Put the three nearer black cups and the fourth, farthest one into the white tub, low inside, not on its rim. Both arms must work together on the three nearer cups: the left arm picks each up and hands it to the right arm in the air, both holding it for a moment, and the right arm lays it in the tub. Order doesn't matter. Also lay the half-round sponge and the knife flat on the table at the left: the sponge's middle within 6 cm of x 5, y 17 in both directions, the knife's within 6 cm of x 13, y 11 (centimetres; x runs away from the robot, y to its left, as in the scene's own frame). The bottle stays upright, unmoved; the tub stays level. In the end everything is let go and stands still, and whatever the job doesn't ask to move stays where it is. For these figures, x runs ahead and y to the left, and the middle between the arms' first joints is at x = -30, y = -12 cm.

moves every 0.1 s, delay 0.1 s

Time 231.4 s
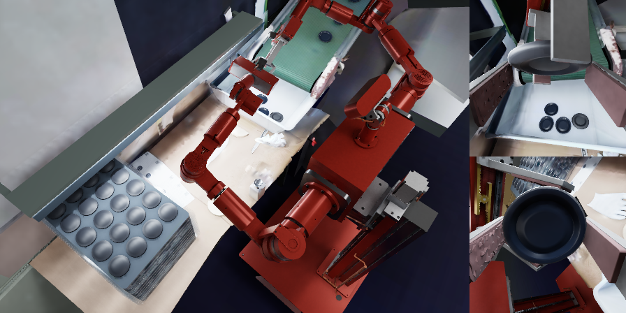C557 R530720491447548430486576563066e632705534 L532721493537540584585523452076e474700368

L500500500500500500519
hold
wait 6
R499508500503499500490e499500500
R499529500510497499490e496500498
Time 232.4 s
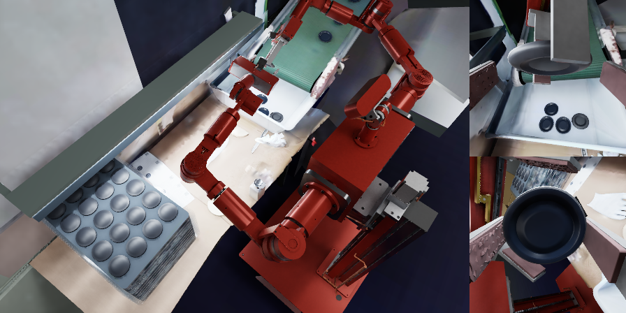C557 R530721491447549430486576564066e632705534 L532721493537540584585523452095e474700368

R500556503519493497490e491501497
R504579507527488496490e486502495
R510593513533483494490e483502493
R518598523536478493490e481502492
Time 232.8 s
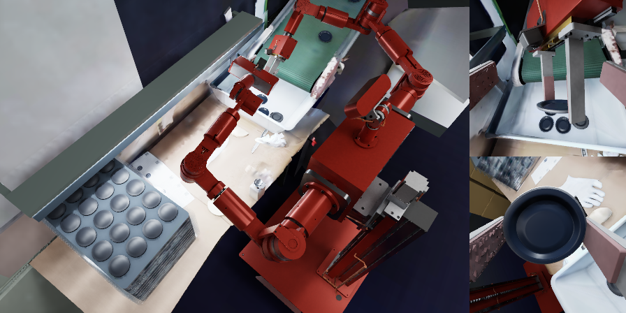C557 R531753495461575447476547585066e627706532 L532721493537540584585523452095e474700368

R525594531537474492490e481503491
R530586540537471490490e481503491
R530571545535470489490e481502490
R528554545531471489490e483501491
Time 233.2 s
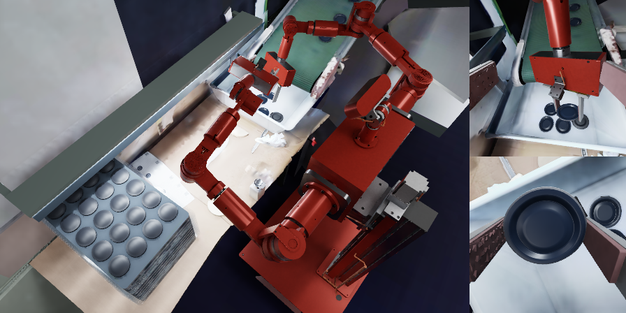C557 R543789511487598485443505582066e620707528 L532721493537540584585523452095e474700368

R523538542525474490490e487501492
R516524533518480492490e490501494
R509512520511489495490e494501496
R504504507504496498490e497501498
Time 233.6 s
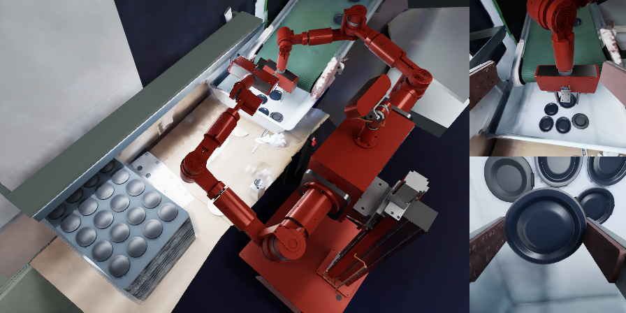C557 R550800524499600509422493562066e615707526 L532721493537540584585523452095e474700368

R501501501
hold
hold
hold
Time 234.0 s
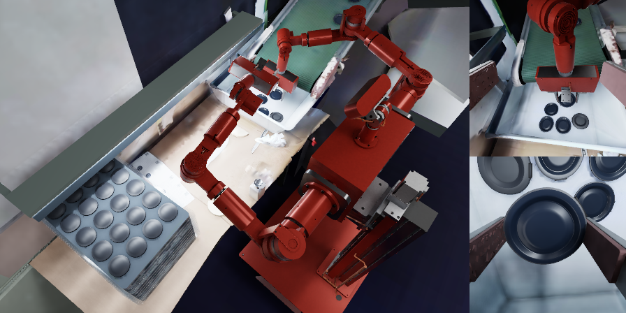C557 R550800525499599512421493560066e615707525 L532721493537540584585523452095e474702369

L497523500495499501500e501506504
L490580495483497503500e504521511
L485642481469495506500e508539518
L486674459460494508500e512550521
L495604469476496504500e509531512
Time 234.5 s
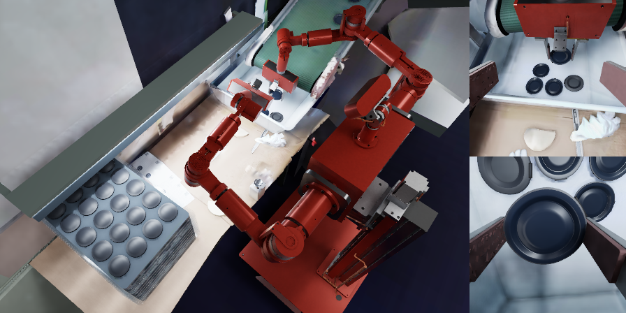C557 R550800525499599512421493560066e615707526 L526773484528573563586510451095e477712373

L498592460478498505500e509530509
L497608444472498507500e513537511
L500584450477499506500e511530508
L501530481492500502500e505512503
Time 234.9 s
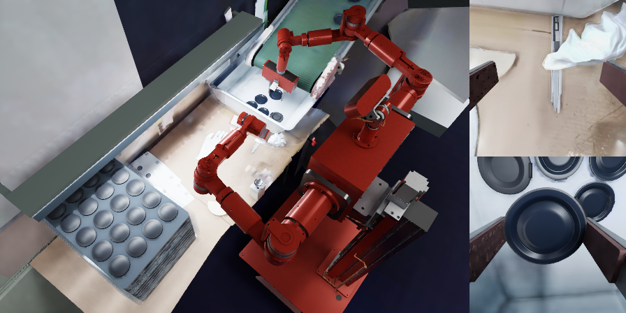C557 R550800525499599512421493560066e615707526 L525807467520590539587501451095e480724377

L500505497
hold
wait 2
L501507501e502504501
L503519503500501500500e506513503
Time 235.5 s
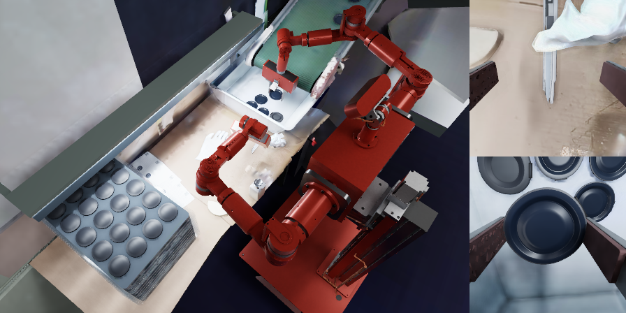C557 R550800525499599512421493560066e615707526 L525812465520591536587500451095e482728378

L503522503e507515504
L503512502e504508502
L501503501
hold
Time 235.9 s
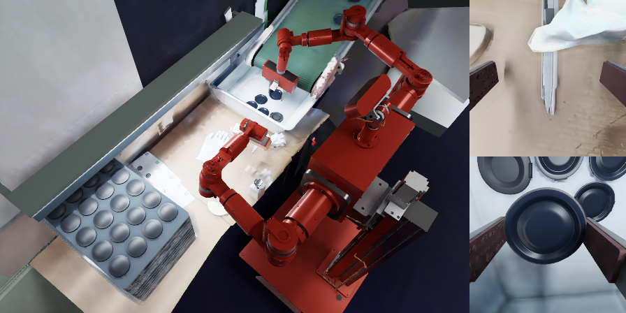C557 R550800525499599512421493560066e615707526 L526817466520591535587500451095e483731379

hold
hold
L500501500500501500480
L500502500500501500480
L500502500500500500493
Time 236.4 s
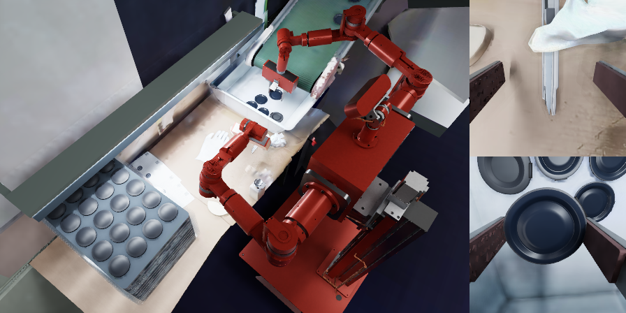C557 R550800525499599512421493560066e615707526 L526818466520591535586501450075e484731379

L500502500
L500502500
L500503500
L500503500
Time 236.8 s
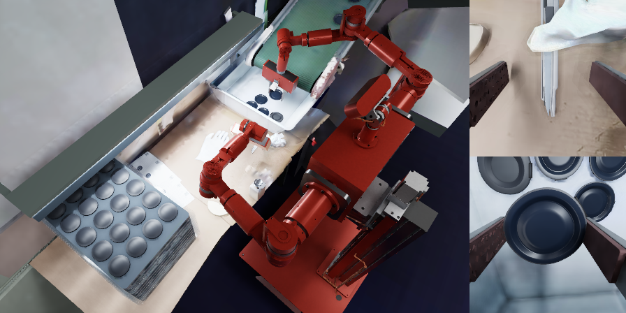C557 R550800525500599512421493560066e615707526 L526819466520591535587500450075e484731379

hold
hold
hold
hold
R500505500 L500500499500500500461
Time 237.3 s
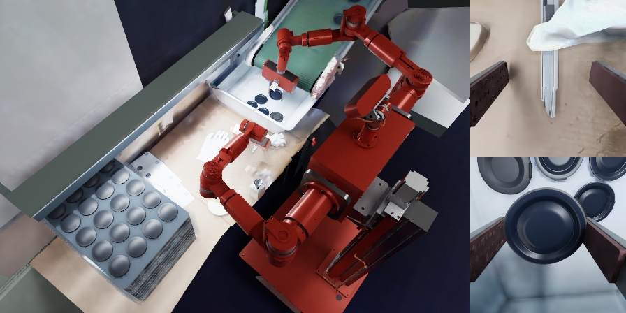C557 R550800525500599512421493560066e615708526 L526819466520591535587500450075e484732379

R500511500 L500501499500500500461
R500513500 L500502499500500500476
R500513500
R500513500 L500503500
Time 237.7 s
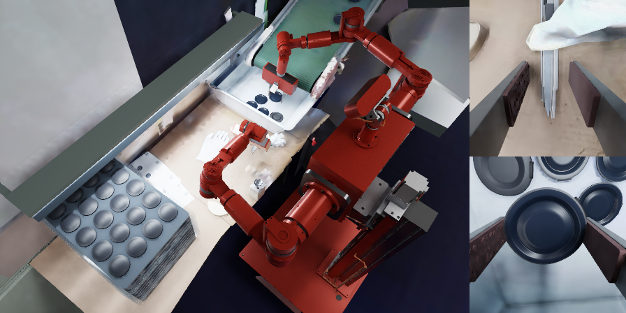C557 R550805525500599511420493560066e614710526 L526819466520591535586500450036e484732379

R500513500 L500504500
R500513500 L500505500
R500512500 L500504500
R500512500 L500502500500500500473
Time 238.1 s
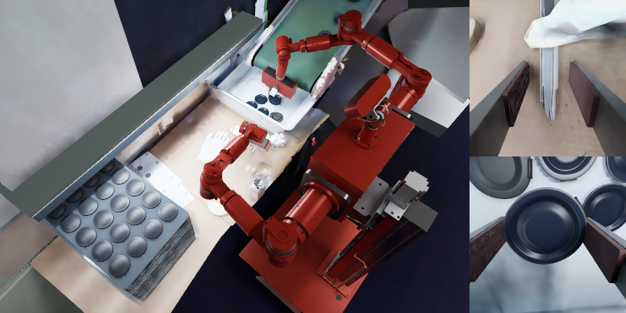C557 R550810525500599511420493560066e614713526 L526821465520591535587500450036e484733379

R500512500 L500501500500500500473
R500508500 L500501500500500500488
R500507500 L501500499500500500493
R500508500 L500500499500500500493
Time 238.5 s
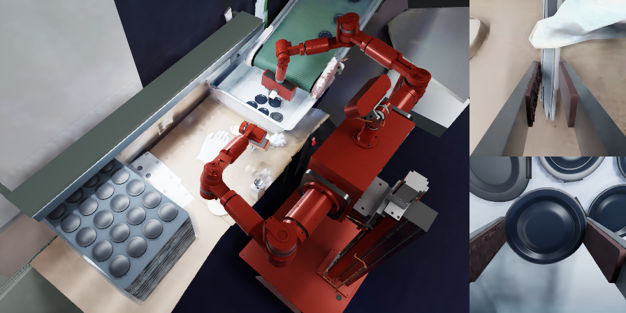C557 R550814525500599511420493560066e613716525 L526821466520591536587501450016e484733379

R500508499 L500501499500500500493
R500507500
R500507500
R500504500
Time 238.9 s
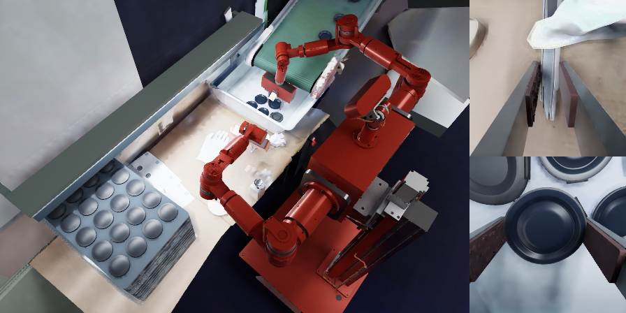C557 R550817525500599511420493560066e613717525 L526821466520591536586501450016e484733379

R500501500500500500514 L499500498
R500500500500500500511 L498499495
R500500500500500500505 L498500495
L498500496
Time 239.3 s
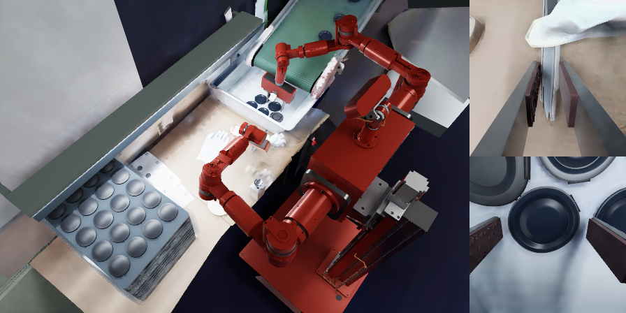C557 R550818525500599511420493560077e613718525 L526821465520591536586501450016e483733378

L498500496
L497500496
L497500497
L498500497e498505497
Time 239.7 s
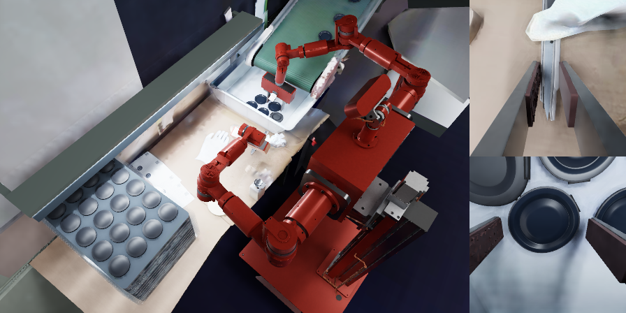C557 R550818525500599511420493560077e613718525 L525821463521591536586500450016e481733377

L498500497e498505497
L499500498
R500499500 L499500498
R500498500 L499500498
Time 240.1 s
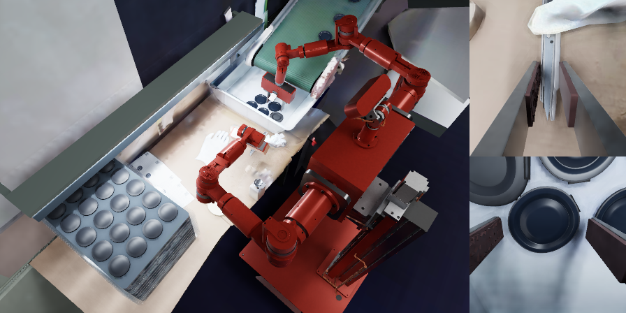C557 R550818525500599511420493560077e613718525 L524821462520591536586501450016e480734376

L499500498
R500498500 L498500498
R500498500 L498500497
R500498500 L499500497
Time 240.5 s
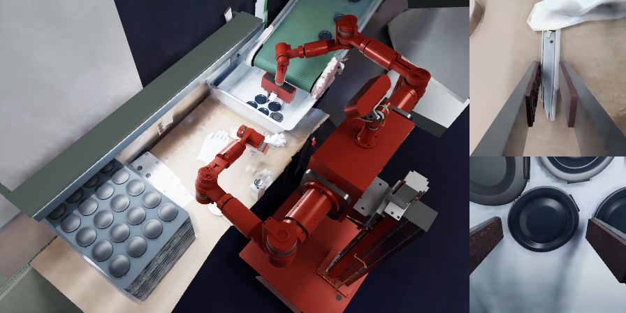C557 R550817525500599511420493560077e613717525 L524821462520591536586501450016e480734375

R500498500 L499500498
R500498500 L499500498
R500498500 L499500498
R500497500 L498500498
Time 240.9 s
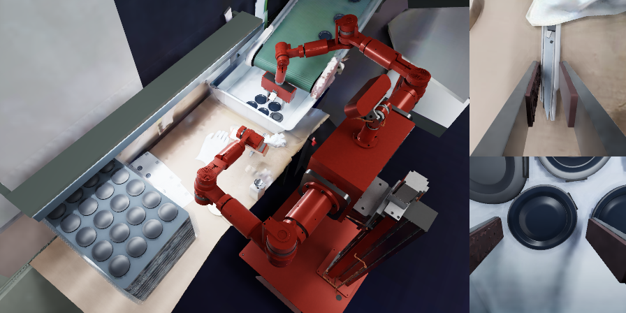C557 R550817526500599512420493560077e613717525 L524821460520591536586501450016e479734375

hold
hold
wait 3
L497500497e497496498
L489499487500501501490e488486492
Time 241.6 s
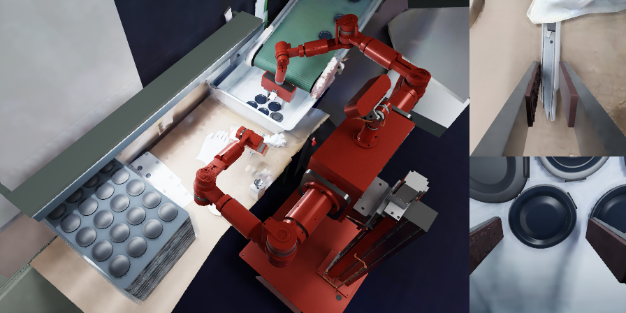C557 R550816526500599512420493560077e613717525 L523821460520591536586501450016e478733373

L480499475e479476484
L477500466e476470478
L480500465500499499490e478472478
L487500474e486481484
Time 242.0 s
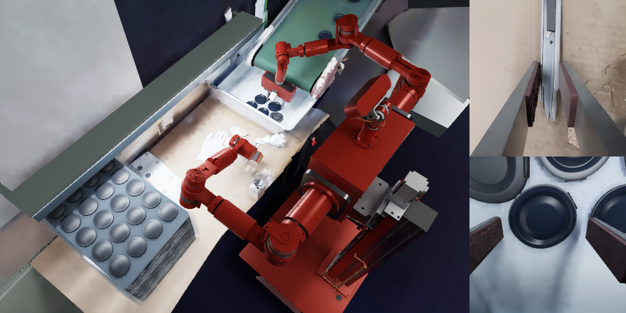C557 R550816526500599512420493560077e613717525 L517821449520591536586501449016e471725368

L495499489e495492494
L499500498
hold
hold
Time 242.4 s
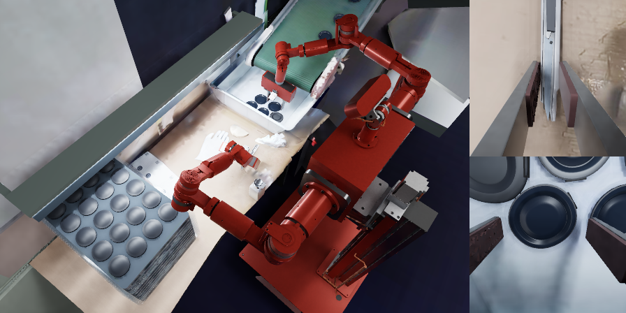C557 R550816526500599512420493560077e613717525 L514821444521591536586500450016e466720362

hold
L494498497499499500490e497500495
L477494488499497500490e487500481
L458489476500495499490e476501461
L445486465500494499490e470502445
L440484457500493500490e472503435
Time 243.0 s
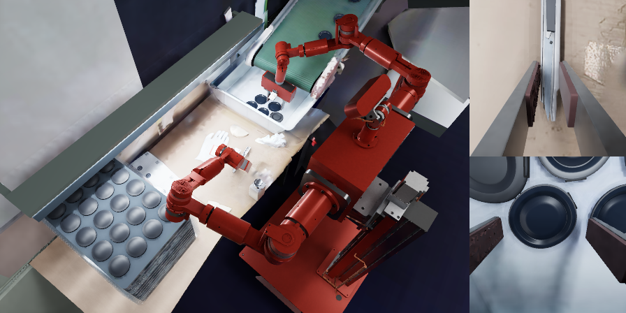C557 R550816525500599512420493560077e613717525 L499817435519591536589500454016e460721349

L443483452500493500490e478504431
L450484453500494500490e485504434
L462488460500495500490e492503447
L478493475500497500490e497502466
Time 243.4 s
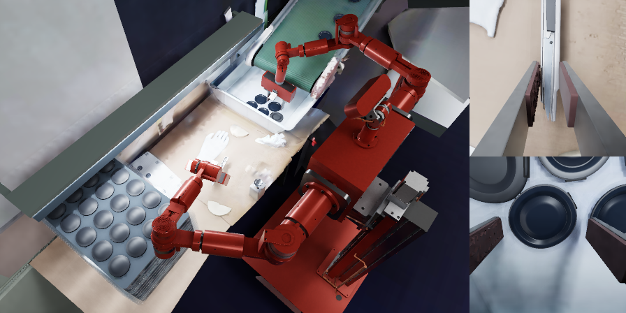C557 R550816525500599512420493560077e613717525 L478811415515591538593500462016e453722326

L492497490e499501487
L499499498
hold
hold
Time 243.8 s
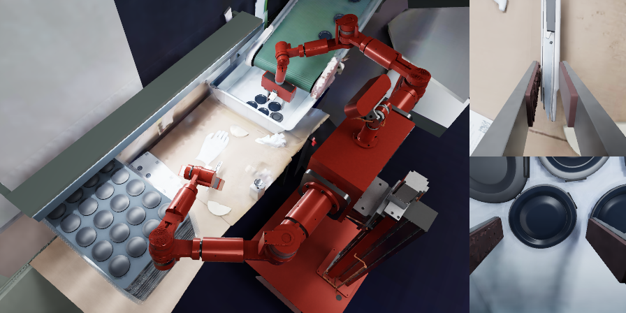C557 R550816525500599512420493560077e613716525 L476810413515592537593500463016e452723320

hold
R500495500 L500504500
R500490500 L500509500
R500490500 L500511500
R500492500 L500511500
R500493500 L500511500
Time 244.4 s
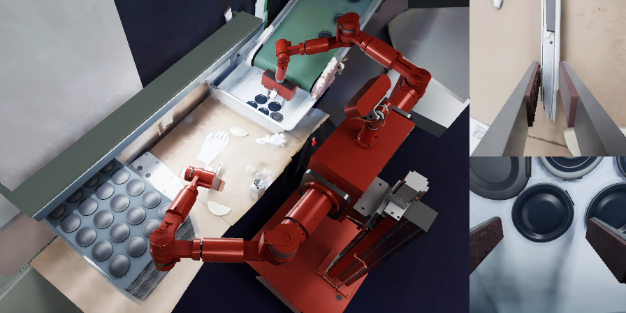C557 R551813526500599512420493560077e613714525 L476814413515591538593500463016e453725320

R500493500 L500511500
R500492500 L500511500e501513498
R499492500 L500511500e501513498
R499493500500500500517 L501510500
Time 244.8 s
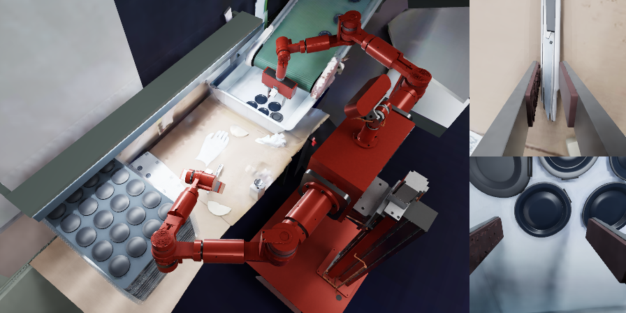C557 R551809526500599512420493560077e614713525 L476819413515591538593500463016e453728321

R500493500500500500517 L500508499
R500492500500500500506 L500504500500500500515
R500492500 L500501500500500500515
R500492500 L500500500500500500510
